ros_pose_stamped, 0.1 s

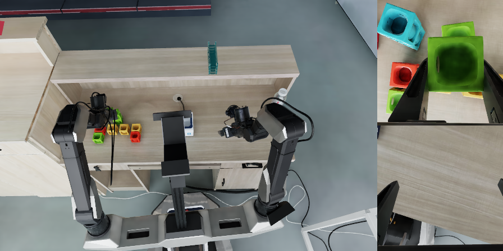R 326 -256 140, 54 18 -82, 22 -97 -6, 106. L 483 326 132, 64 3 -77, 4 -100 0, 44. Camera -190 -30 1108, 50 -3 -87, -10 -99 -2
right_pose: {position: {x: 0.3258, y: -0.2559, z: 0.1399}, orientation: {x: -0.949, y: -0.097, z: -0.293, w: 0.063}}
right_gripper: {position: 0.1060}
left_pose: {position: {x: 0.4832, y: 0.3257, z: 0.1321}, orientation: {x: -0.940, y: -0.017, z: -0.340, w: 0.007}}
left_gripper: {position: 0.0438}

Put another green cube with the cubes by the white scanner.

left_pose: {position: {x: 0.4531, y: 0.3332, z: 0.1259}, orientation: {x: -0.939, y: 0.003, z: -0.345, w: -0.001}}
left_gripper: {position: 0.0302}
